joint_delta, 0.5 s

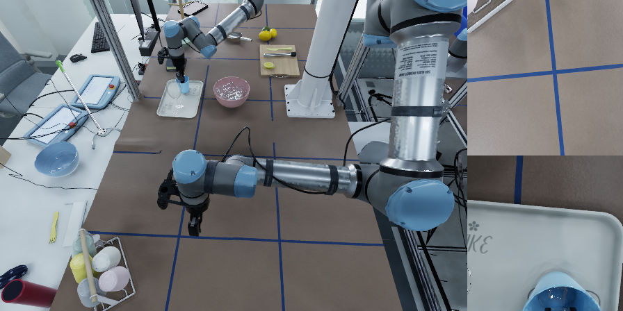R joints 47 -19 35 -72 120 50, 714 -69 82, 0 0 -100, 5 -100 0, 21. L joints -89 -89 -95 -92 -136 0, 494 806 232, 3 1 -100, -8 -100 -1, 88. Camera 366 1113 1017, 3 -58 -82, -100 -4 -1

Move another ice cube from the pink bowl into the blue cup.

R496502489512497504515
